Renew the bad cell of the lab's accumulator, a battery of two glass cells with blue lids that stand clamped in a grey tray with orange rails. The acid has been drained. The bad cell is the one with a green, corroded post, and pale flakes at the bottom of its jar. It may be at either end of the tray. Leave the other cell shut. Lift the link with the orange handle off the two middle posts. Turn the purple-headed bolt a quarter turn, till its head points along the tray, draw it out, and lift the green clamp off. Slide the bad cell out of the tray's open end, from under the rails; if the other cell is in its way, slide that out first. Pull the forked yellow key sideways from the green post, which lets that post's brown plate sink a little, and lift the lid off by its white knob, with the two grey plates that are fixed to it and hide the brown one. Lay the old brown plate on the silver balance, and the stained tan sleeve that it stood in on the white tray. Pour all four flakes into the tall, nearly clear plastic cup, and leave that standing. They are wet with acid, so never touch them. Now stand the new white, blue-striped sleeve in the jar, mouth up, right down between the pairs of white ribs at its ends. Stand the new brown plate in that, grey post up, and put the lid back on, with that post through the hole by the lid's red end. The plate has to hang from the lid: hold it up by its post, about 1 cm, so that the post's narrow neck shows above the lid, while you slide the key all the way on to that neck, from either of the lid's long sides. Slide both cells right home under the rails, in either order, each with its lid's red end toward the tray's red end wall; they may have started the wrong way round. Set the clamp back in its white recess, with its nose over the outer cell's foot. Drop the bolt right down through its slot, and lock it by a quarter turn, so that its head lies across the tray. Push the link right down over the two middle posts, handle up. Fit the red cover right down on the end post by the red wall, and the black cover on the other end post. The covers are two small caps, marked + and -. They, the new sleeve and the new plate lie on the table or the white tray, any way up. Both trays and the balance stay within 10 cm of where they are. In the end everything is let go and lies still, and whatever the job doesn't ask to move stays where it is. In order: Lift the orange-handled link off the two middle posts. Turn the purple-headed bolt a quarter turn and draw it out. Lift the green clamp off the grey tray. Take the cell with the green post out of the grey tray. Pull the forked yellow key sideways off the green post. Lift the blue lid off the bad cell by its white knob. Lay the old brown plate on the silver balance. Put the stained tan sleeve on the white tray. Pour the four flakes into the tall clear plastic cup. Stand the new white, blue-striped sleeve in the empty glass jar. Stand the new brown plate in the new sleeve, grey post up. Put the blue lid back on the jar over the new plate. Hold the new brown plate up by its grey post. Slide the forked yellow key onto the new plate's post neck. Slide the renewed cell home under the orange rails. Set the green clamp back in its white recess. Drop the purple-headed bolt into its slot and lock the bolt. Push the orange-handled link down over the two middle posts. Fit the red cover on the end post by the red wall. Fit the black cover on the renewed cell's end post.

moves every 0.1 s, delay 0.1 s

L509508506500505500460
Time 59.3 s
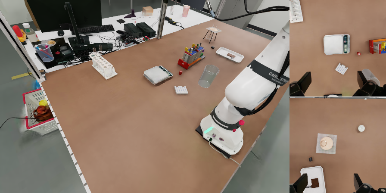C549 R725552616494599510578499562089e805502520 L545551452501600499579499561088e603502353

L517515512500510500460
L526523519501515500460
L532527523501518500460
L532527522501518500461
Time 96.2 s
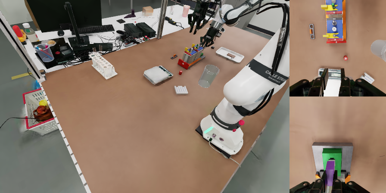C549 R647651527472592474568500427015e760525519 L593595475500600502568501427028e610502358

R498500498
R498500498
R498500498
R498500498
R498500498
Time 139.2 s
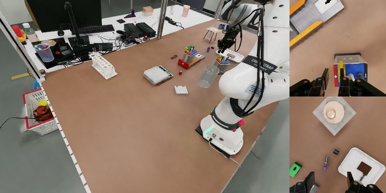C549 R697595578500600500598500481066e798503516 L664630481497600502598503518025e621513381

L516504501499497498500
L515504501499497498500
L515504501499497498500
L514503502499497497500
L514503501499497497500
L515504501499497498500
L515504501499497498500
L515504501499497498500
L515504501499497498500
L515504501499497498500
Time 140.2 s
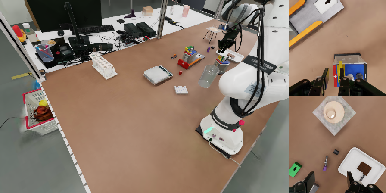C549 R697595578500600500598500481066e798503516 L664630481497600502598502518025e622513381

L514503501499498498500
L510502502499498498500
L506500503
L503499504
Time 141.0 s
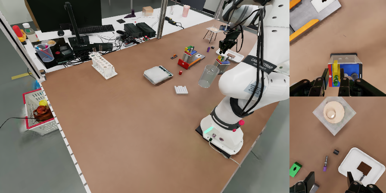C549 R697595578500600500598500481066e798503516 L667631481498600502598501520025e622514382

L502500501
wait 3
L501505500
L500512500
L499519500
L498524501500501499500
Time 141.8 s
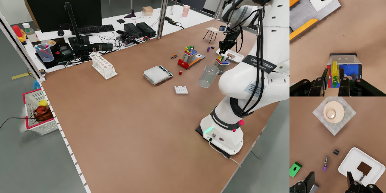C549 R697595578500600500598500481066e798503516 L668633481499600501598501521025e623515383

L498523501
L498521500
L498515499
L497511499
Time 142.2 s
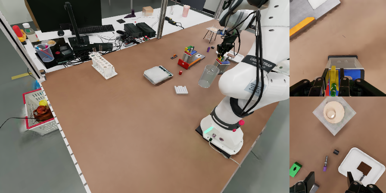C549 R697595578500600500598500481066e798503516 L668639482500600500598500521025e623516386

L497506498
L497503498
L497501498501502502500
L497501498501502502500
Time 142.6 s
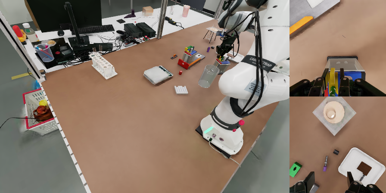C549 R697595578500600500598500481066e798503516 L668641482501600500598499521025e623517387

L497501498501502502474
L497501498501502502474
L497501498501502502477
L497501498501502501486
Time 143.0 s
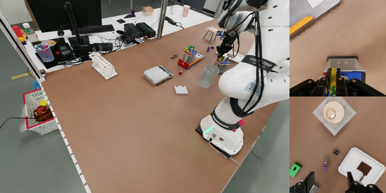C549 R697595578500600500598500481066e798503516 L668641482500600500598500521009e623517387

L497501498501502501491
L497501498501501501491
L497501498501501501491
L497501498
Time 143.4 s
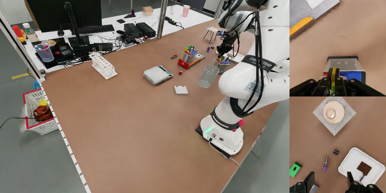C549 R697595578500600500598500481066e798503516 L668641482499600501598501520008e623517387

L496501498
L496501498
L496501498
L496501499
L496501501
L495500504
L494500507
L494499511
L493499516
L493498521
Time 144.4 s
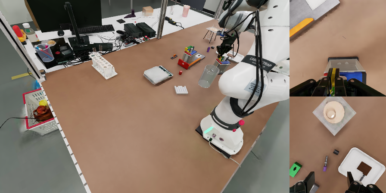C549 R697595578500600500598500481066e798503516 L667641483499600501598501520008e623518387

L494498526
L494498526
L495497525
L497493521
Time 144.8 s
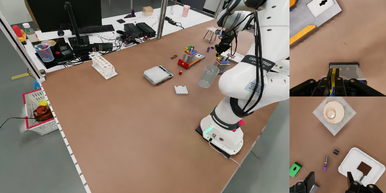C549 R697595578500600500598500481066e798503516 L665641488499600503598500521008e623519389

L498489518497502500491
L500490520497505500491
L502492524497509500491
L507504531498514500491
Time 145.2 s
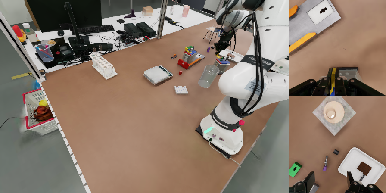C549 R697595578500600500598500481066e798503516 L665639493499600503598501518008e623522392

L511516537497519500491
L511517530497516500491
L513523532497517499491
L514525534497519499491
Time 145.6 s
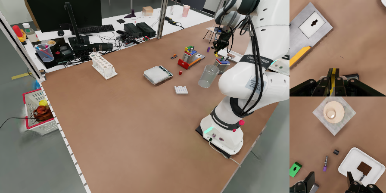C549 R697595578500600500598500481066e798503516 L668644501499600504600501502008e624529398

L513520532497517500491
L513523534497518500491
L514526536497519500491
L512522531497516499491
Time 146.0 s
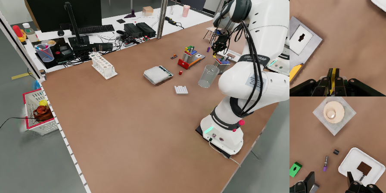C549 R697595578500600500598500481066e798503516 L671651508498600504599502483008e626539405

L509524527497513499491
L506523522497510499491
L504521519498508499491
L503514515498506499491
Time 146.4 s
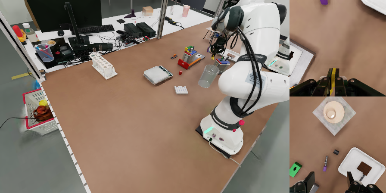C549 R697595578500600500598500481066e798503516 L674660514499600503596502472008e629548410

L502511511498504499491
L500509508498502499491
L499508506
L499507506
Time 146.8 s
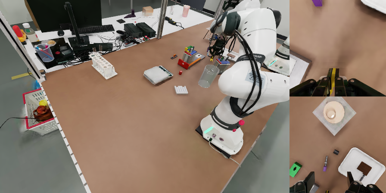C549 R697595578500600500598500481066e798503516 L674664515499600503595502470008e630553412

L499506506
L499506506
L498506506
L498506506
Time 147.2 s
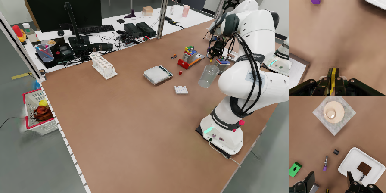C549 R697595578500600500598500481066e798503516 L675667515499600502595502470008e630555413

L498503506
L498500506
L498500506
L498500506
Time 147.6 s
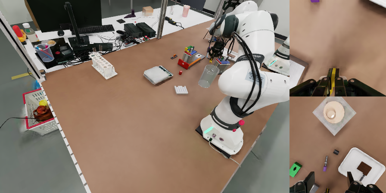C549 R697595578500600500598500481066e798503516 L674668515499600502595502470008e630557413

L498500506
L498500506
L498500506
L498500504
L498500502
hold
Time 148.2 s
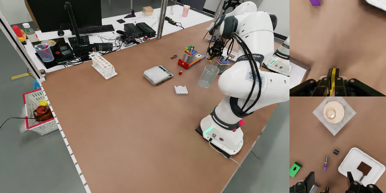C549 R697595578500600500598500481066e798503516 L674668517499600503595502469008e630558414

hold
L499500498
L500500497
L500500497
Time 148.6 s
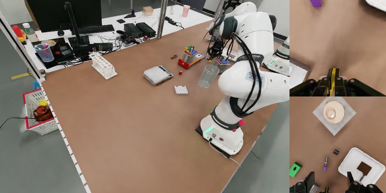C549 R697595578500600500598500481066e798503516 L674668517499600503595502469008e630558414

L500500497
L500500497
L500500497
L500500497
L500500497
L500500498
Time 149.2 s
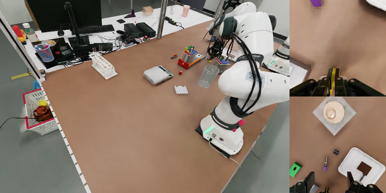C549 R697595578500600500598500481066e798503516 L674668517499600502595501469008e630558414

hold
hold
hold
L500500499499500500517
L500500499499500500517
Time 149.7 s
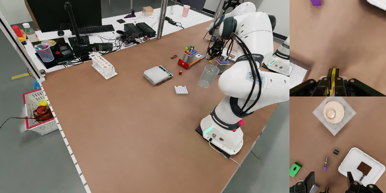C549 R697595578500600500598500481066e798503516 L674668517499600502595501469009e630558414

L501500499500500500517
L501499501500500500508
L500499501
hold
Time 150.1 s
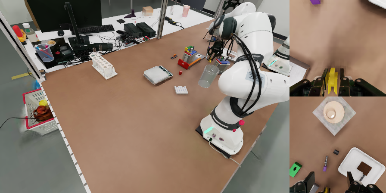C549 R697595578500600500598500481066e798503516 L674668517499600501595501469026e630558414

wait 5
L500490501
L500482501
L501470498500502500500
L501460494500503500500
L500455485500508500508
L499454476500512500508
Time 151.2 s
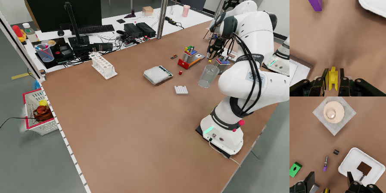C549 R697595578500600500598500481066e798503516 L675660518500600502594501466027e629555413

L497458464499517501507
L494463454499521501500
L493466449499524502500
L491467447500526502500
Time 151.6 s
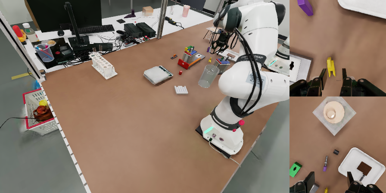C549 R697595578500600500598500481066e798503516 L676649511501600501586499448034e626544409

L491468448501526502500
L490469448502526502500
L490470449503526502500
L489470449503527502500
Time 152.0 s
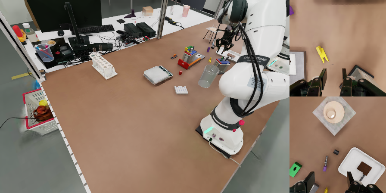C549 R697595578500600500598500481066e798503516 L677640499502600499569498427034e622532401

L489470449503527502500
L489471449503526502500
L489472450503526502500
L490472450503525502500
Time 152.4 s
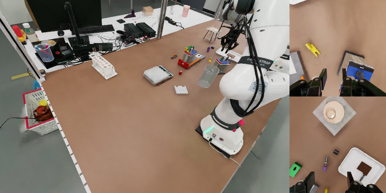C549 R697595578500600500598500481066e798503516 L676632489501600499549499413034e620523394

L491481455503522501500
L491490461503517500500
L491498467502513500500
L491502476502507500500
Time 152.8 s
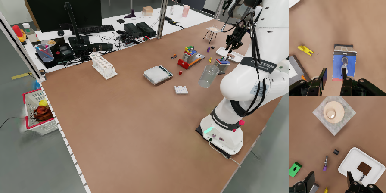C549 R697595578500600500598500481066e798503516 L675626479500600500526500403034e618515385

L492505482502504500500
L494507486
L495509488502502499500
L495510488
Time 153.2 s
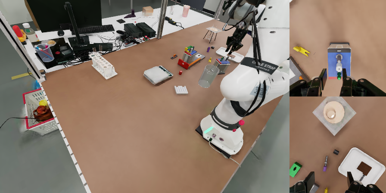C549 R697595578500600500598500481066e798503516 L674628476500600500521500402034e618513382

L495510489501502500500
L495507490
L496505492
L496503494
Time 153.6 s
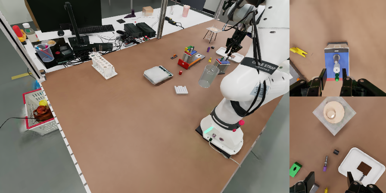C549 R697595578500600500598500481066e798503516 L674629475500600500520500402034e618513382

L496503494
L496503494
L496503494
L496503494
L496503494
L496502494
L495499495
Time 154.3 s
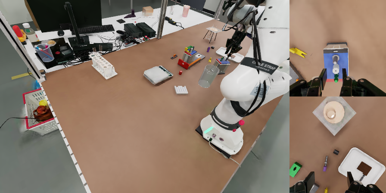C549 R697595578500600500598500481066e798503516 L674631474501600500519500402034e618513382

L496497497
L498497499
L499497499
hold
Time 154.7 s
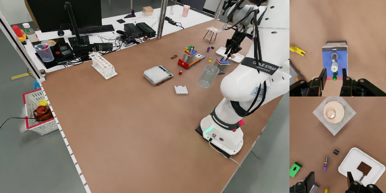C549 R697595578500600500598500481066e798503516 L673630473500600501519501402034e618512381

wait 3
L500506501
L499513501
L499520501
L499525502
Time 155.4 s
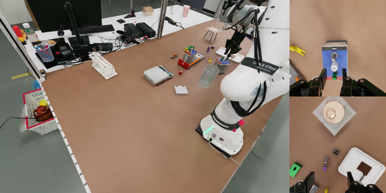C549 R697595578500600500598500481066e798503516 L672631473500600501520501402034e618512381

L501525503
L502524504
L503520505
L504517506
